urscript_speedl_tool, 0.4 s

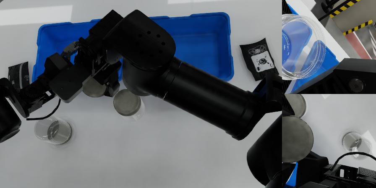R -228 627 243, -39 92 0, -70 -30 65, 82. L -242 690 364, 56 45 70, 62 33 -71, 84. Camera 841, -15 94 31, 99 16 0

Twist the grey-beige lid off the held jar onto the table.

speedl(in_tool([0.075, -0.089, 0.164, -0.14, 0.08, 1.24]), a=5) # right
rq_move(149) # right
speedl(in_tool([-0.023, -0.098, 0.059, 0.26, -0.19, -0.65]), a=5) # left
rq_move(145) # left
